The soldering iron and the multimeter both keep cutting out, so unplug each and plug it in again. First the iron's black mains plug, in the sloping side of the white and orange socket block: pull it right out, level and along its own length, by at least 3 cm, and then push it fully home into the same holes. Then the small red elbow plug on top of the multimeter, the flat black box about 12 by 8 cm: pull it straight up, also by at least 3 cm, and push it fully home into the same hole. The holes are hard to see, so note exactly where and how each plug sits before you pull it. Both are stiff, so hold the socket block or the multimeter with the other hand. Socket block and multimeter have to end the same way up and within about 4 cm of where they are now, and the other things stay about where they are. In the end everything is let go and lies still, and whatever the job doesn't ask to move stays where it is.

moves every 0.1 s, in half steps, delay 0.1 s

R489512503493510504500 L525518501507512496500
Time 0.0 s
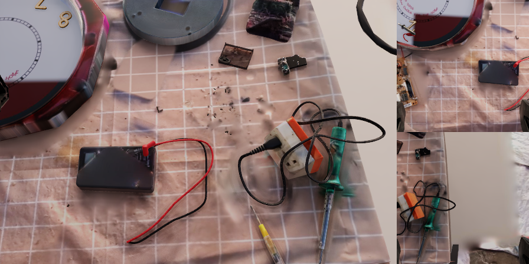C562 R563609329498588548600498508099 L425611321499589545600499504098

R478526504486520506500 L549534503515524492500
R462546508475536514500 L586558503525542484489
R456560509466550518500 L615558511537556479489
R453570504461562522500 L630562517546566475483
R452574501457568521500 L636558527551570473489
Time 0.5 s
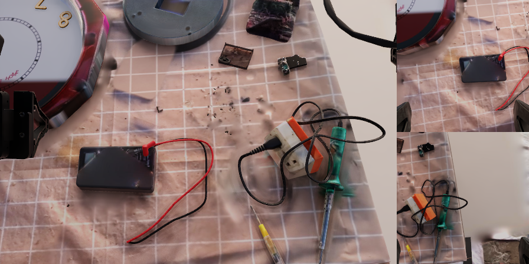C562 R555617332497593536599506491099 L440627319517585550598491482082

R451570499457572521500 L638554532556570472483
R449568498457572521500 L642550535557572472488
R449564498457572521500 L642546533560572471483
R446558500459572522500 L640540533560572469489
R440558498459572522500 L643538531561572467483
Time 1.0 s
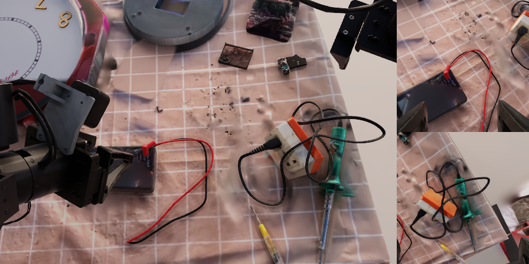C562 R545632335496599511587509451099 L465648320552568552579484441055

R437558497456570523500 L645536530563572466488
R433568494456568523500 L648538535561566467483
R431578493456566523500 L647536539560558469489
R437586487466552519500 L634518548555542474494
R445594481473540515500 L618504552548528476500
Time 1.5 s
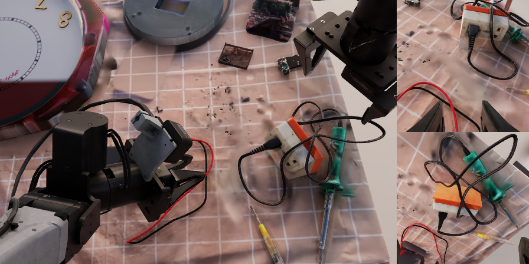C562 R534645337486599493564504423099 L489667322577552537550487415033

R460580481483526510500 L590484550541516478500
R470564489490516507500 L571478551532506482500
R480538497495510505500 L543466545527500487500
R487522494495506503500 L526464532520498489500
R492510492493504502500 L513470520512498493500
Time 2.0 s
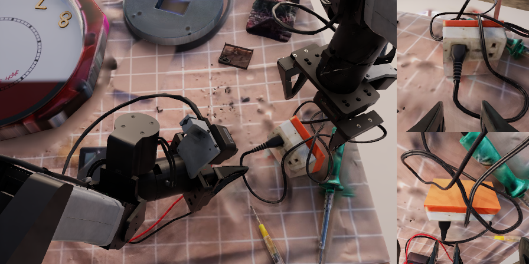C562 R528658335480597490553502415099 L504671328584539537541497409032

R494508486491502502500 L509480513508500494500
R495508482489502501500 L510486509505500495500
R497508481489502501500 L510486509505502495500
R497508481489502501500 L509488507
R498508479487500501500 L509490507
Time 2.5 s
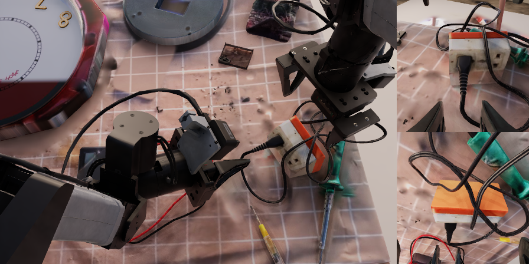C562 R528659336479597491552504415099 L504670329584538538542499409032

R498508479487500501500 L509490507
R498506479487500501500 L509490507
R498506479488500499500 L509490507
R498506479488500499500 L509492507
R498508479488500499500 L509492507
R498506479488500499500 L507492504
R498506479488502499500 L506494502
R498506479488502499500 L506494502
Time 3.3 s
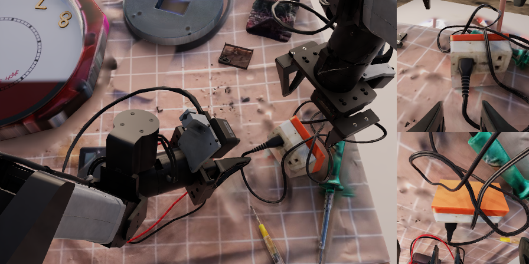C562 R528659336479597491553504415098 L504669329584537539542499409032

R500506479488502499500 L506494502
R500508479488500499500 L506494502
R500508479488500499500 L506494502
R500506479488500499500 L506494502
R500506479488500499500 L506494500
R500506479488500499500 L504496499
